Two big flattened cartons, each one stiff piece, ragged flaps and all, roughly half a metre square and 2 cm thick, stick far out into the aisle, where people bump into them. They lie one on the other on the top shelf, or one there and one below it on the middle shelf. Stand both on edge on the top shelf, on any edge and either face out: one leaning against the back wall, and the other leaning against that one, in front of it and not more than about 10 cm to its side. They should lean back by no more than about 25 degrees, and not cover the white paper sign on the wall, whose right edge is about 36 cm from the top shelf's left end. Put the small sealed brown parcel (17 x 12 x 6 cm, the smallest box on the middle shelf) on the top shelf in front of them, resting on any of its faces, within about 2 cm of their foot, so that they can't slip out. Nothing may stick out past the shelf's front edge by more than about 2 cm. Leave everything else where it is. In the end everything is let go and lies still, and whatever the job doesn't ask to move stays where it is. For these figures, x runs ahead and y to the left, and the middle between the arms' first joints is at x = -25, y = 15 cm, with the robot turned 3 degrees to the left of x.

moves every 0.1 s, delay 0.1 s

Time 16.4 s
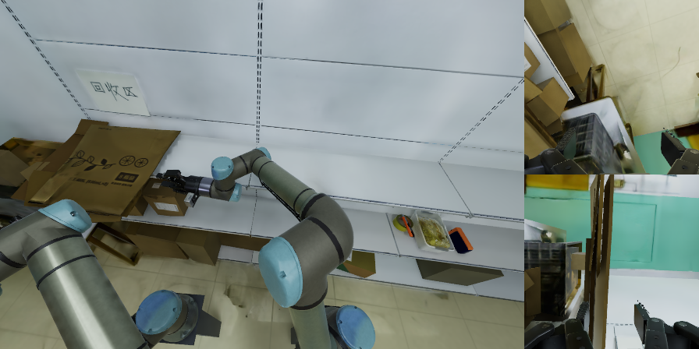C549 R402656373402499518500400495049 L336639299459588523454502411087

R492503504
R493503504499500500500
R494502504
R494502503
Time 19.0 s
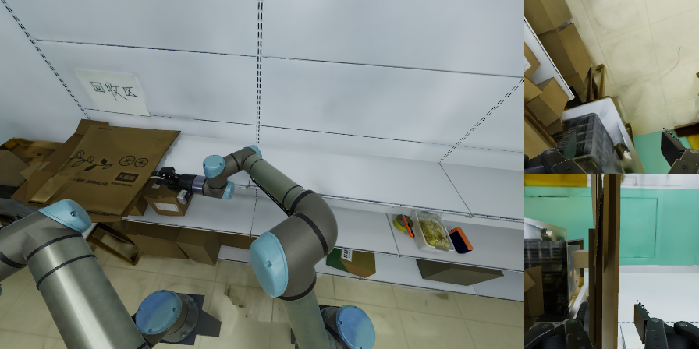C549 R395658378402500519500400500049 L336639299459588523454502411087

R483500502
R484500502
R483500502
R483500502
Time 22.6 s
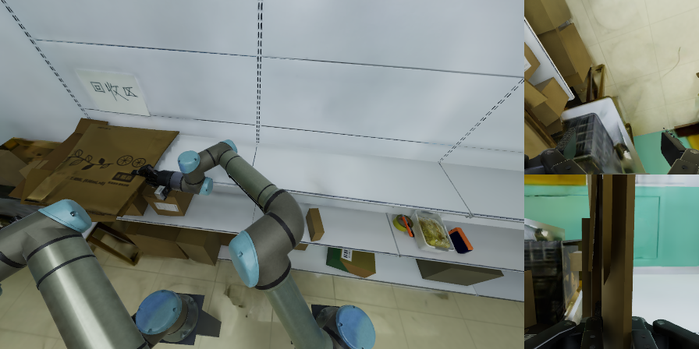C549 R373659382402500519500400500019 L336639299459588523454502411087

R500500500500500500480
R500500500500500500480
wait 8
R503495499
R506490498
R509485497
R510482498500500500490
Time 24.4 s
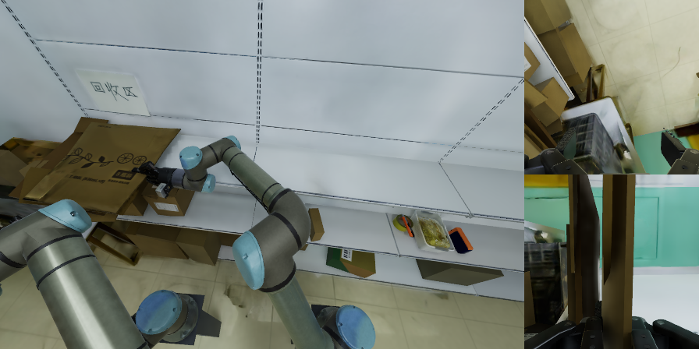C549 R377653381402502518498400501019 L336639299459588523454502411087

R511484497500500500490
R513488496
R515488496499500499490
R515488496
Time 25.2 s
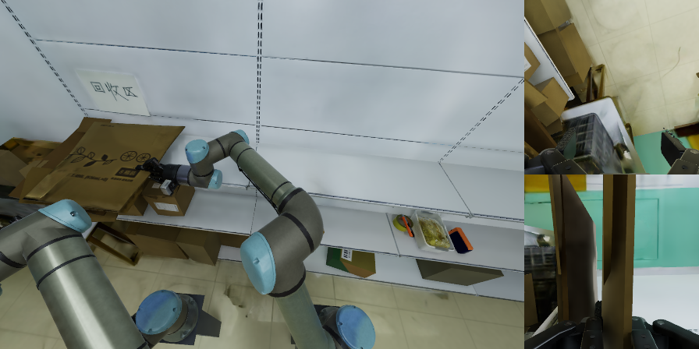C549 R385646377402504517496400504019 L336639299459588523454502411087

R515488495499500499490
R515488495
R514488496499500499490
R514488496
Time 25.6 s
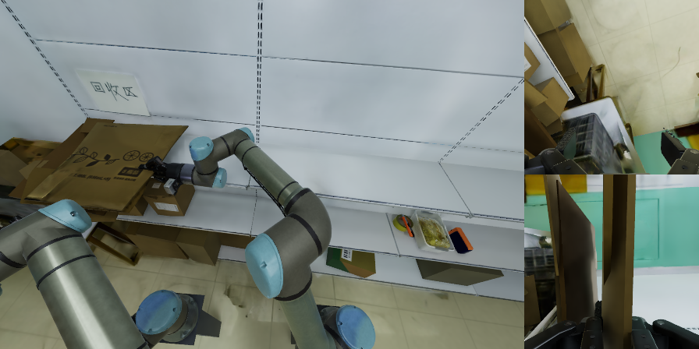C549 R390642376402506517495400505019 L336639299459588523454502411087

R514488496499500498490
R515488495
R514488496
R514488496500499500490
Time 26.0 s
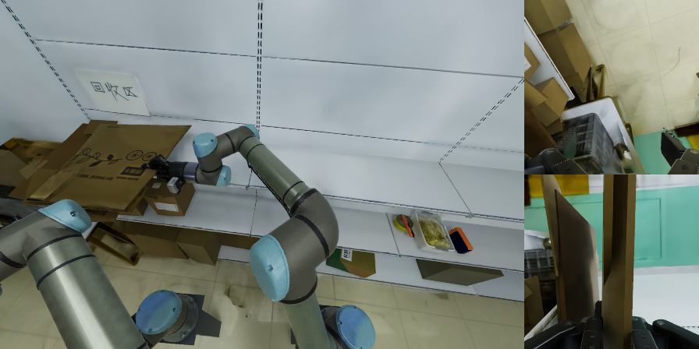C549 R395639374402508517493400507019 L336639299459588523454502411087

R514488496499499499490
R514488496
R514487495499501499490
R514488496499501499490
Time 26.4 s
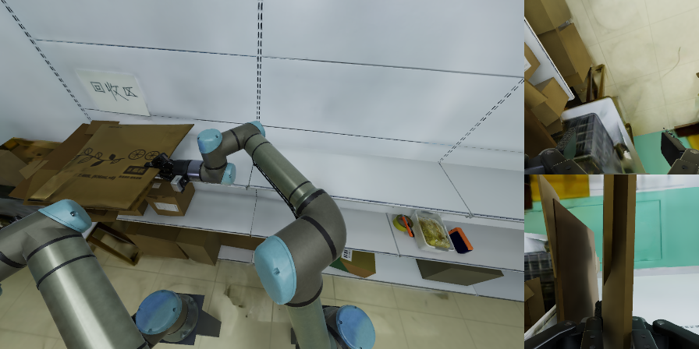C549 R399636372402509516492401508019 L336639299459588523454502411087

R514488496
R514488497499500499490
R514488495
R514488495499500499490
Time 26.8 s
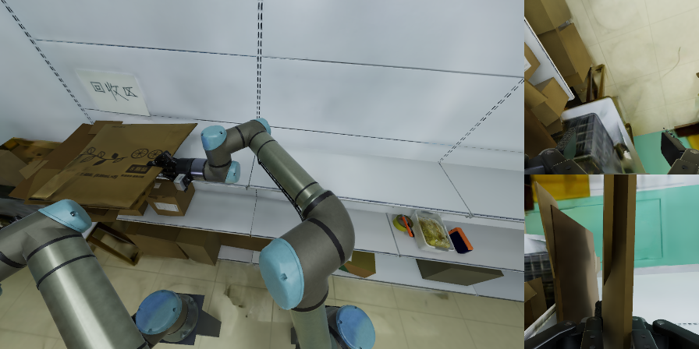C549 R404633370402511517490401510019 L336639299459588523454502411087

R514487496499500499490
R514488497
R514487497499500499490
R514487496
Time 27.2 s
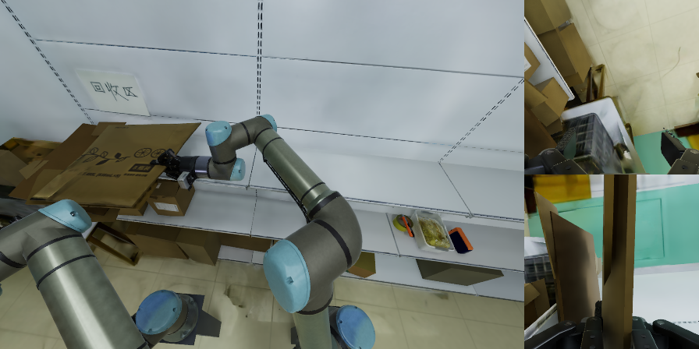C549 R409629369402513516489401512019 L336639299459588523454502411087

R514488496499500498490
R514487497
R514488497499500498490
R514487497
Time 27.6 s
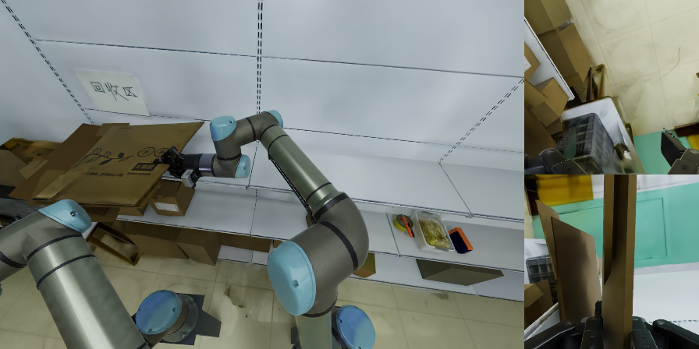C549 R413626367403515516487402514019 L336639299459588523454502411087

R514488497499501499490
R515487497
R515488497499501499490
R515489497
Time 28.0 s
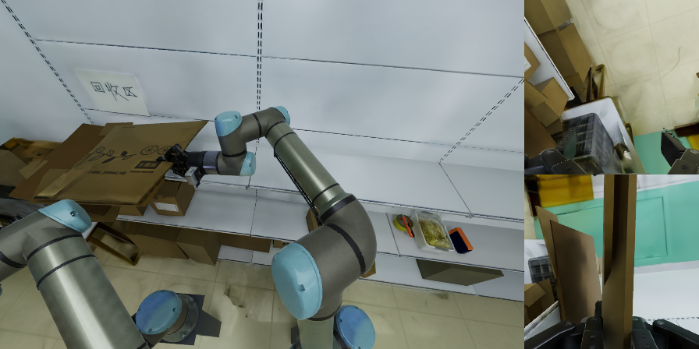C549 R418622366403517517486402515019 L336639299459588523454502411087

R514489497499500498490
R515488497
R515488498499500499490
R514489498499500499490
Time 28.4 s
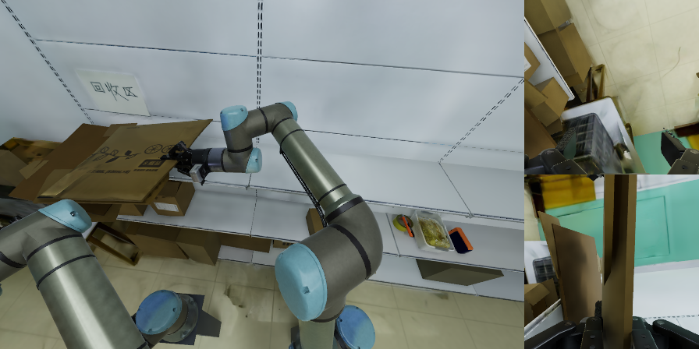C549 R422620365403519517484403517019 L336639299459588523454502411087

R514489498
R514488498499500499490
R516489498
R515489498499500499490
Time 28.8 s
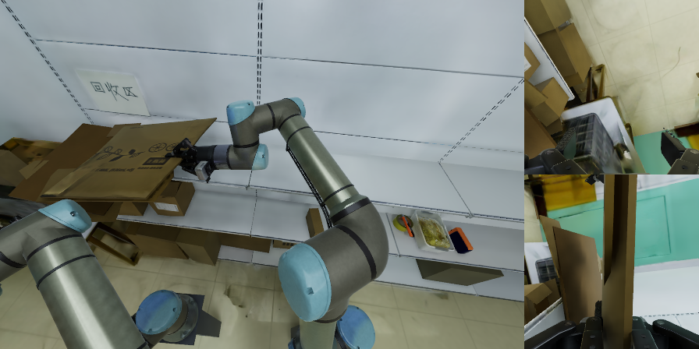C549 R428616364404521516482403519019 L336639299459588523454502411087

R515489498
R515489499500501498490
R515489499
R515489498499501499490
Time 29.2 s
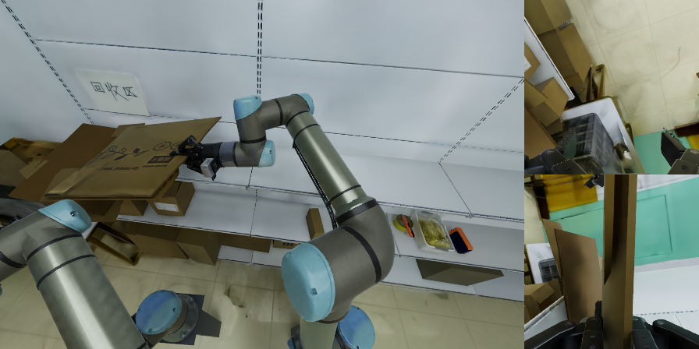C549 R433613364404523516481404520019 L336639299459588523454502411087

R515489498499500499490
R515489498
R515489500500500499490
R515490500499500499490
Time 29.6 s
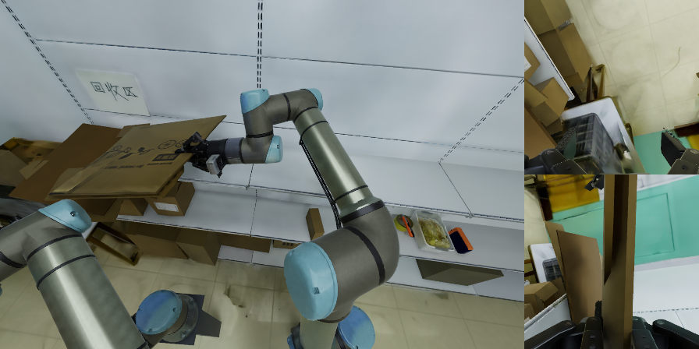C549 R438610363404524516479405521019 L336639299459588523454502411087

R516489499
R515489499499500499490
R515490499
R515489499499501499490
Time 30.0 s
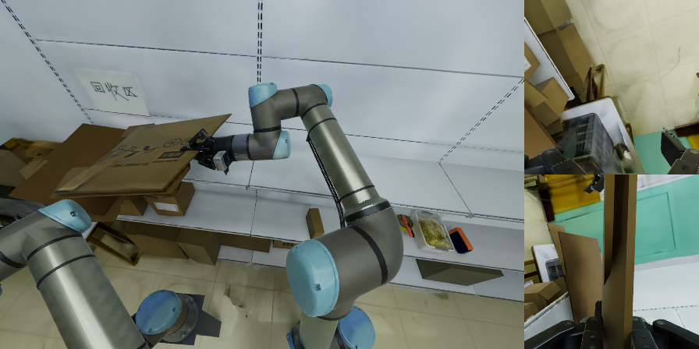C549 R443607363405526516478405523019 L336639299459588523454502411087

R515490499
R515489499499500499490
R515489499499500499490
R515489500
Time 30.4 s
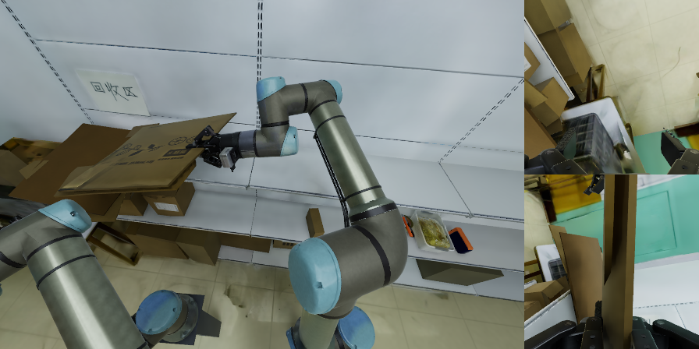C549 R448604362405527516477406525019 L336639299459588523454502411087

R515492501498501499490
R515490500
R515489500
R515489500499500500490
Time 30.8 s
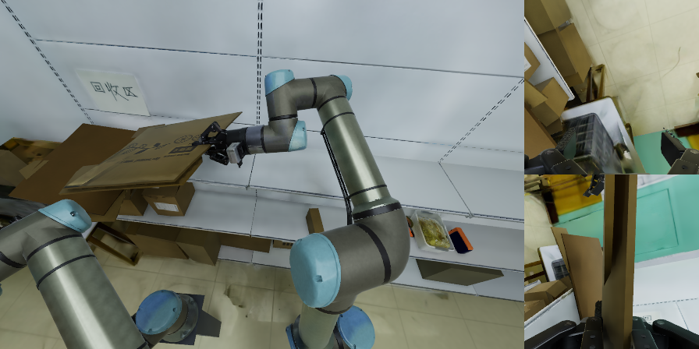C549 R454601362406529516476407527019 L336639299459588523454502411087

R515489500
R515489500498500499490
R514490501
R514490501498500499490
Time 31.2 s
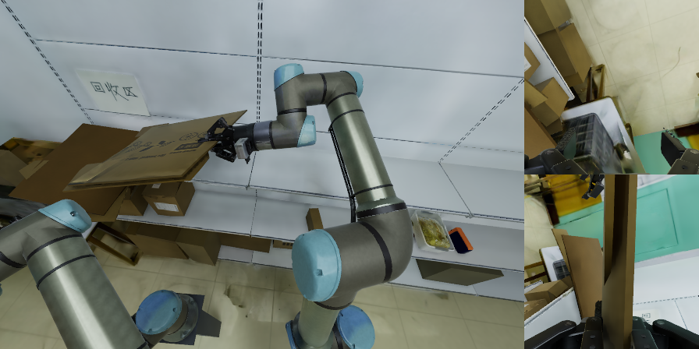C549 R459598362406530516475408529019 L336639299459588523454502411087

R514491502498501500490
R515491502
R515491502498501500490
R515489500
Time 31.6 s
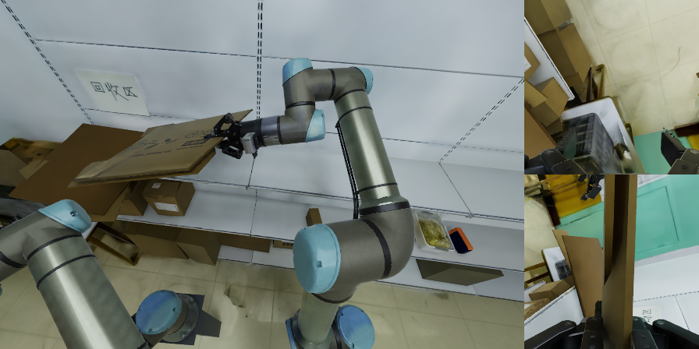C549 R464595363406531516475409532019 L336639299459588523454502411087

R514489501498500500490
R514491503497500500490
R514490503497501500490
R514490503497501500490
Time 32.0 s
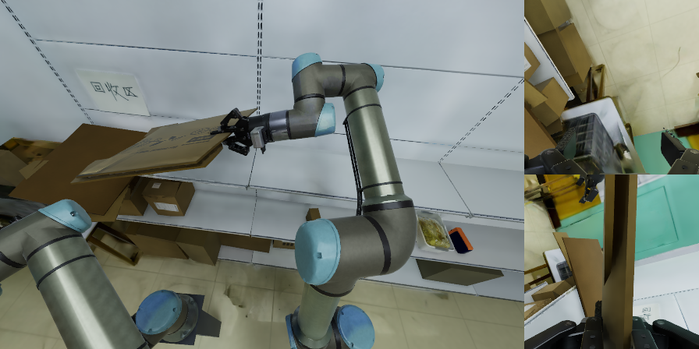C549 R469592363406532515475410535019 L336639299459588523454502411087

R514490503
R514490502497500500490
R514491503
R514491503497501500490
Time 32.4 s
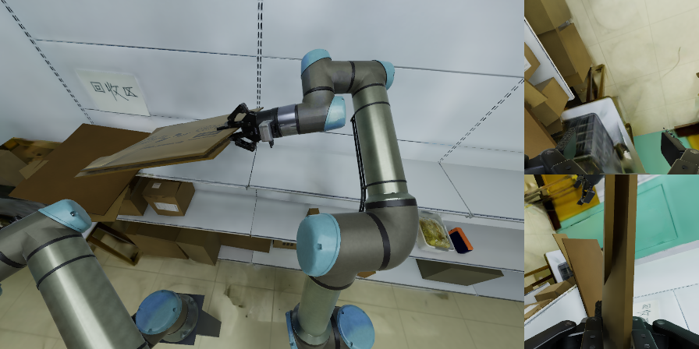C549 R474588364406532514475411538019 L336639299459588523454502411087

R514492503497501500490
R515493504496501500490
R515493505496501500490
R515493505497501501490
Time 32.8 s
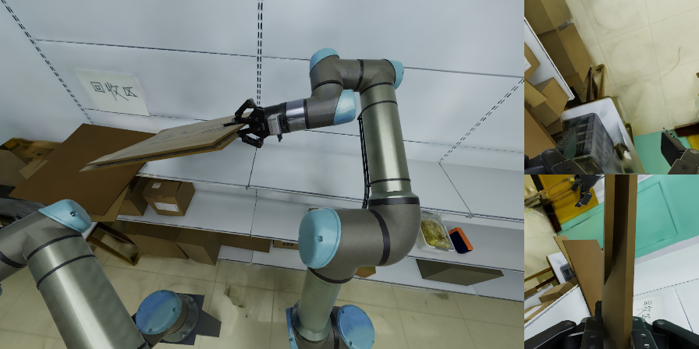C549 R479586365407533514475413542019 L336639299459588523454502411087

R515494505497501501490
R515494505496501501490
R515493504496501500490
R515494505496501500490
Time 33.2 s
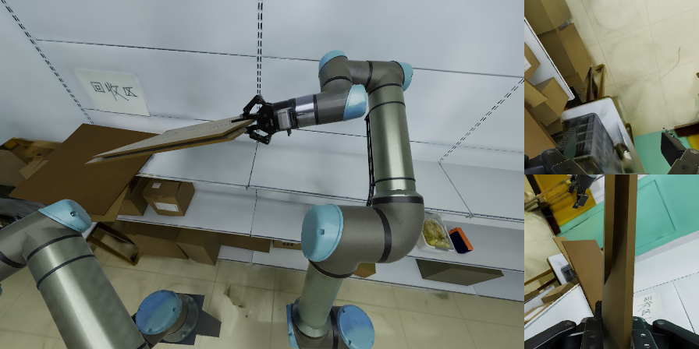C549 R485584366407533514477415547019 L336639299459588523454502411087

R515495505496501501490
R515495506496501501490
R515496507495501501490
R515495507496501501490
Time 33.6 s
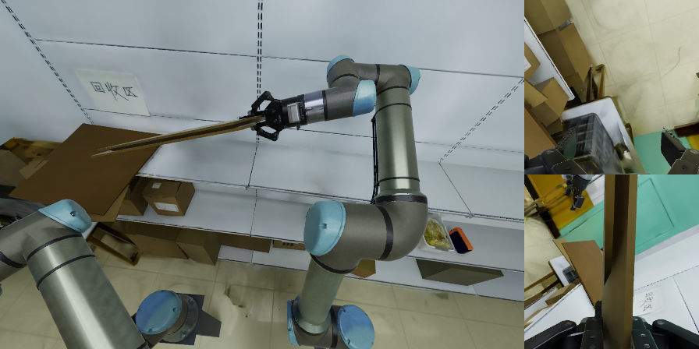C549 R490582368407533513478417552019 L336639299459588523454502411087

R516496507495501502490
R515496507495501502490
R515496506495501501490
R514495506496501501490
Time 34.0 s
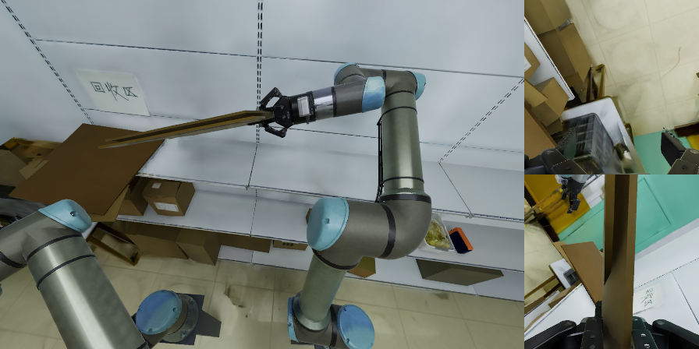C549 R495581370406532512480420557019 L336639299459588523454502411087

R515496507496502501490
R514495508495502501490
R514493508495502502490
R514493508495501502490
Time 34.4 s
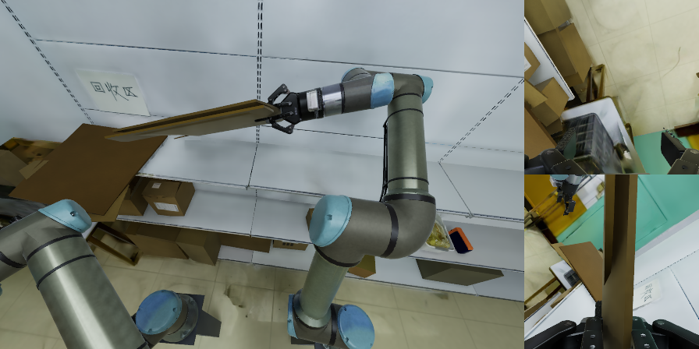C549 R500579372406532512482423562019 L336639299459588523454502411087

R514494509495501502490
R514493508495501501490
R514495509495501501490
R514494509495502501490
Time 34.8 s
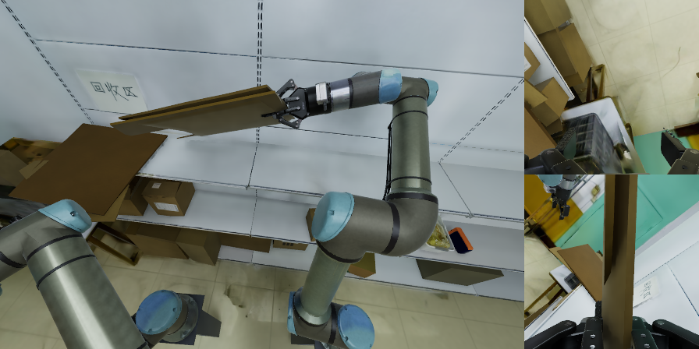C549 R505577375405531511484427567019 L336639299459588523454502411087

R513495509495502502490
R514496510495502502490
R514496510495501503490
R514495510494502503490
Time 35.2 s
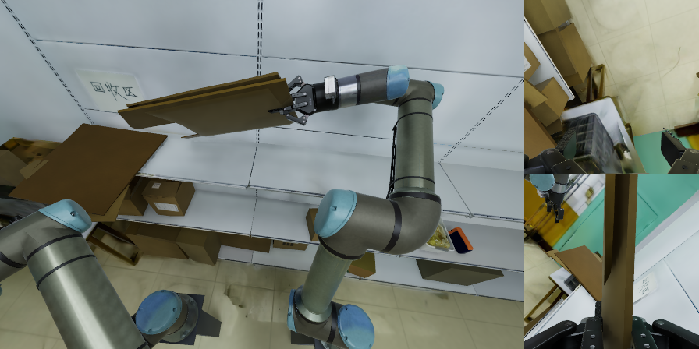C549 R510575378405529511487431571019 L336639299459588523454502411087

R514496511494502503490
R514496511494502502490
R513496511495501502490
R510497508496501501490
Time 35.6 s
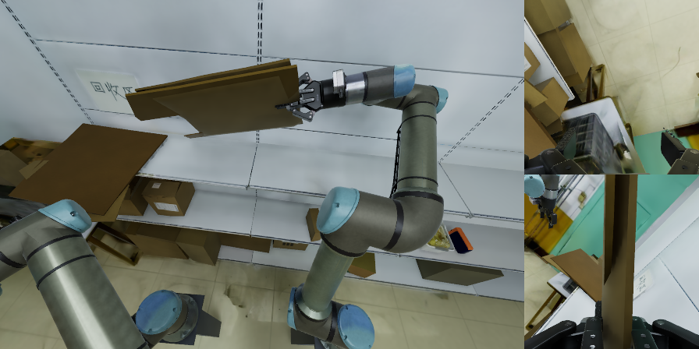C549 R515574381404527511491436576019 L336639299459588523454502411087

R510498508496501502490
R512499509495502502490
R514499511494502503490
R513499511494502503490
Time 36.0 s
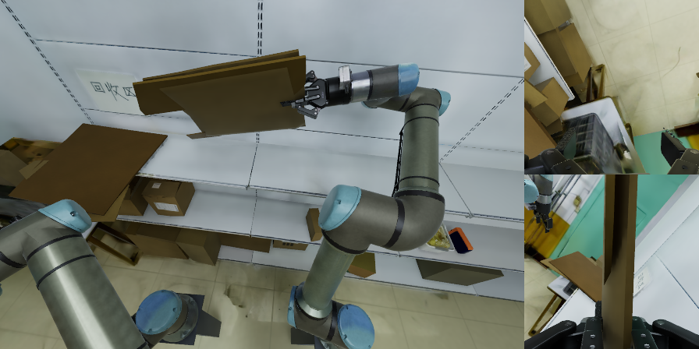C549 R519573384404525511493441580019 L336639299459588523454502411087

R513500512494501504490
R514500512493502503490
R512500510495502503490
R511501510495502502490
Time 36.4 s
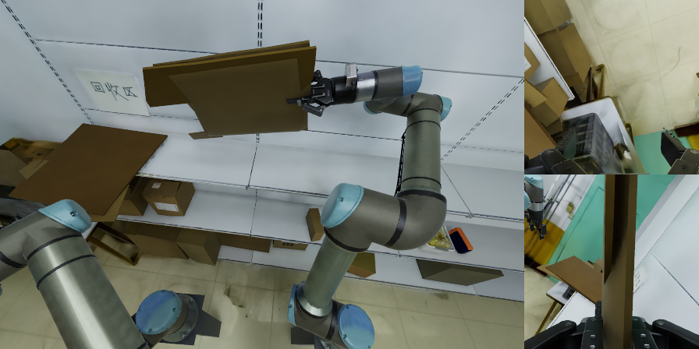C549 R524573388403522510497447585019 L336639299459588523454502411087

R511502510495501503490
R512501511494501503490
R513503511493501504490
R513504512493502504490
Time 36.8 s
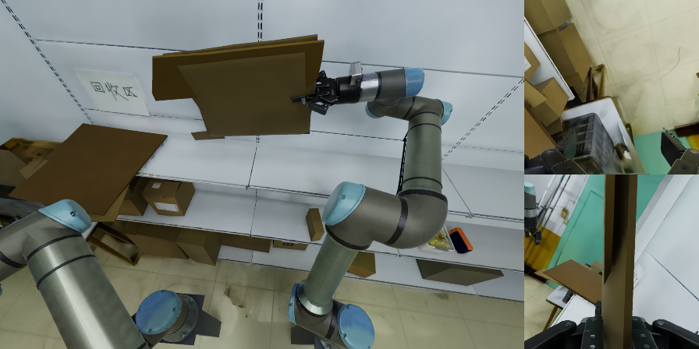C549 R528573391402519510500452588019 L336639299459588523454502411087

R513504512493502504490
R509502509496502502490
R509502509496501502490
R510504510495501503490
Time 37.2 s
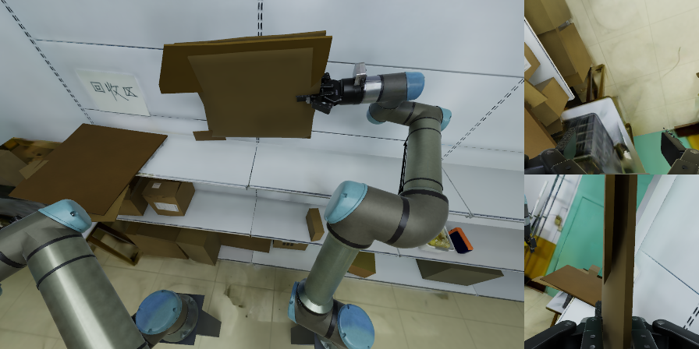C549 R531574394402516511503459591019 L336639299459588523454502411087

R513505511494501504490
R512506511494501504490
R512505511494502503490
R512506512493502503490
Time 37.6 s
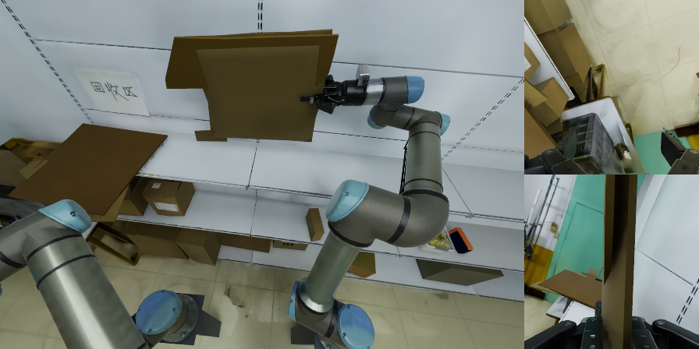C549 R535576398401512511506465594019 L336639299459588523454502411087

R510504510495501502490
R510505510495501503490
R510505509495501503490
R512507511493501503490
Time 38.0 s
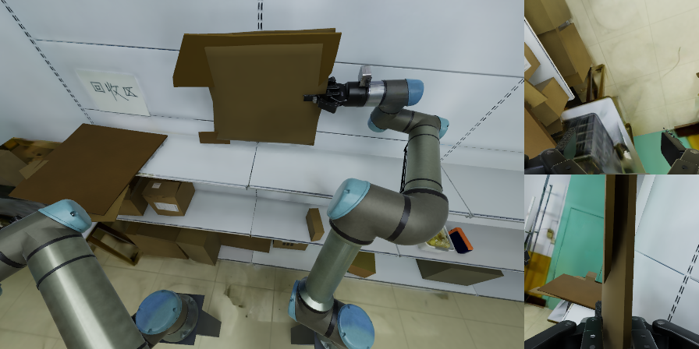C549 R539578401401509512509472596019 L336639299459588523454502411087

R511505510494501503490
R512507512494501503490
R512506511494501503490
R510505509495501502490
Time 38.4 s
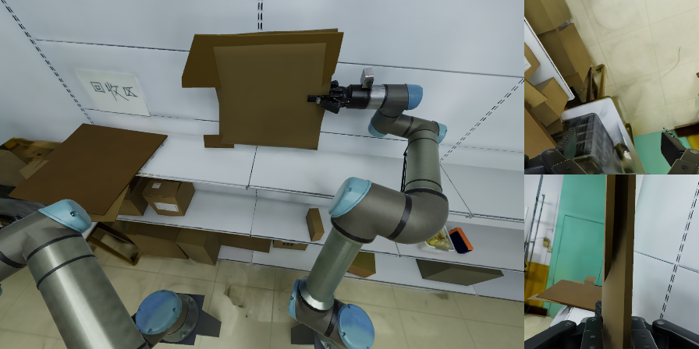C549 R543580405401506512511480597019 L336639299459588523454502411087

R510506509495501502490
R510507510495501502490
R512508512494501503490
R512507511493500503490
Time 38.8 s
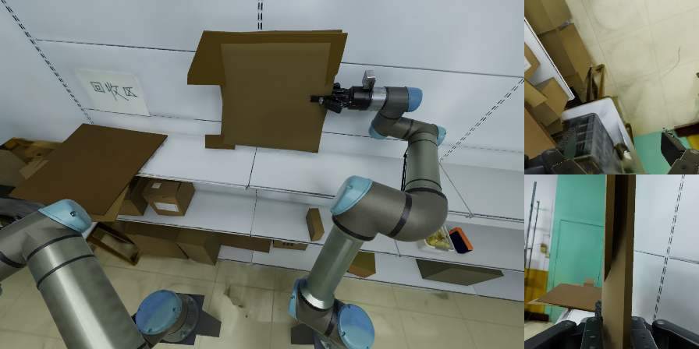C549 R546582408401504513512486598019 L336639299459588523454502411087

R512507510493500503490
R512507510494500502490
R511507510495501502490
R508505507496501501490
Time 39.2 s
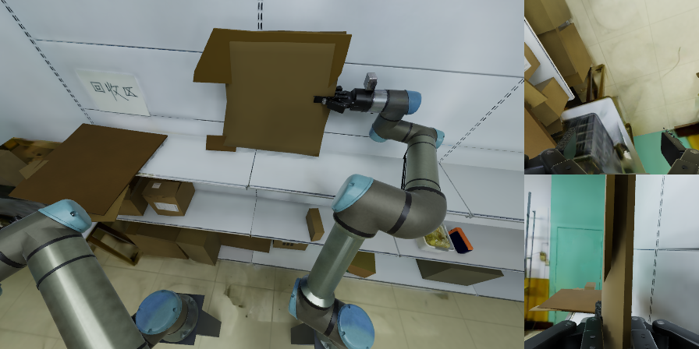C549 R550585412401502513513495599019 L336639299459588523454502411087

R507504506496501501490
R508504506496500501490
R509505507496500501490
R508504507496500501490
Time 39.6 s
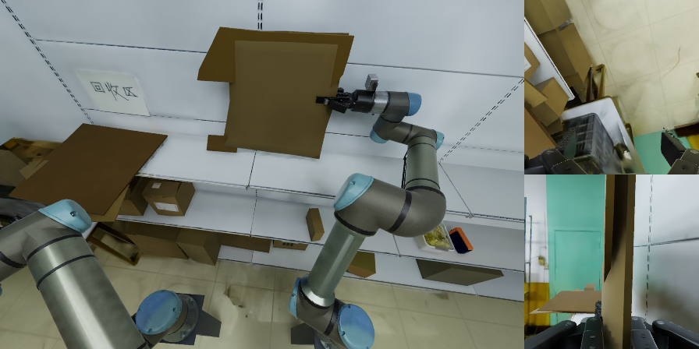C549 R553587414401501513513500599019 L336639299459588523454502411087

R507504506497501501490
R506503505497500501490
R506503505
R505502505498500500490
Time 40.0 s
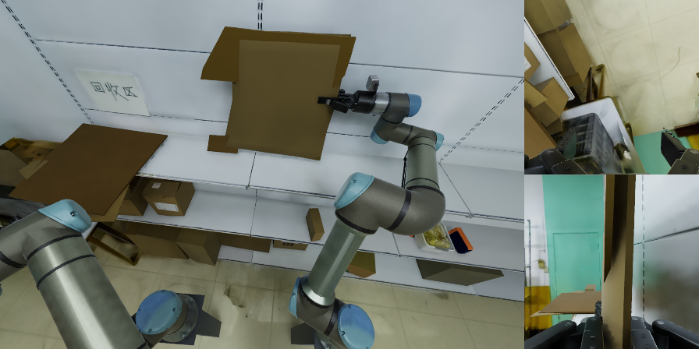C549 R555588416401500513513504599019 L336639299459588523454502411087

R505502504498501500490
R505502503
R505503503498500501490
R504503503
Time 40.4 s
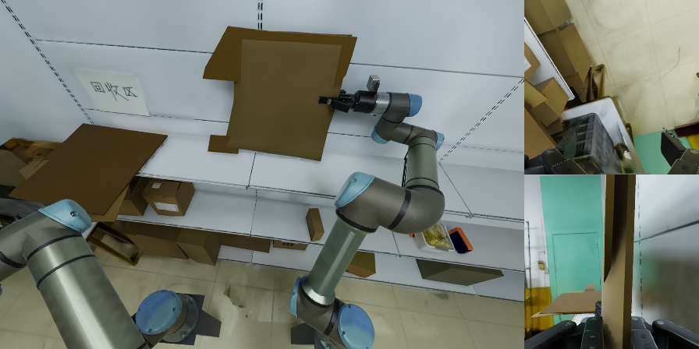C549 R556589417401500514514506599019 L336639299459588523454502411087

R504502503498500501490
R503502503
R504501503
R503501503499500500490
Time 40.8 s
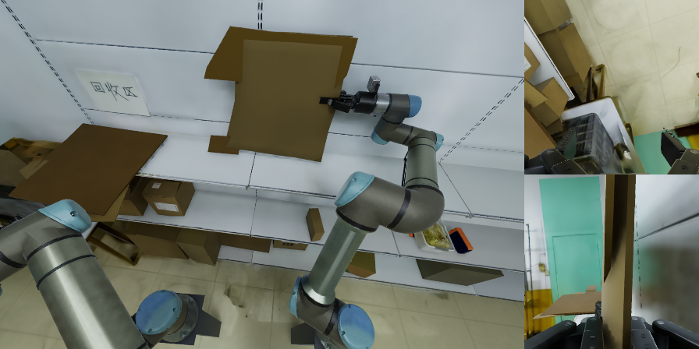C549 R557589418401500513513508599019 L336639299459588523454502411087

R503501502
R503501502498500500490
R503501502
R503502502
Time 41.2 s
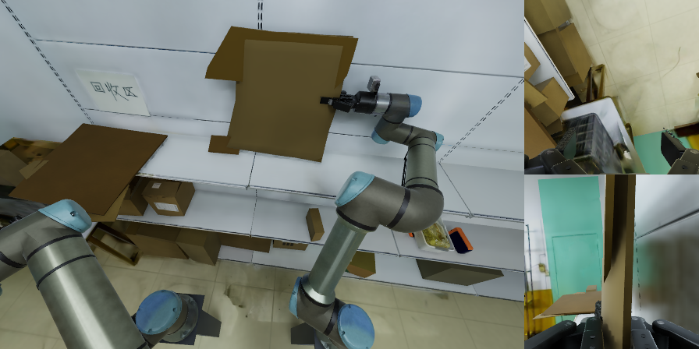C549 R558589418401500513513509599019 L336639299459588523454502411087

R503502502499500501490
R503502502
R504501502
R503501502499501500490
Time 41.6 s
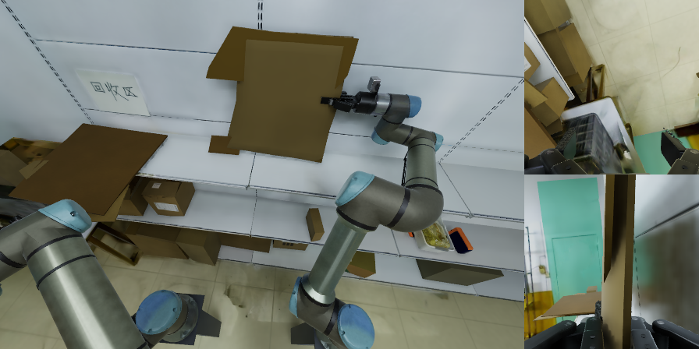C549 R559590419401499513513510599019 L336639299459588523454502411087

R503501502
R501501501
hold
hold
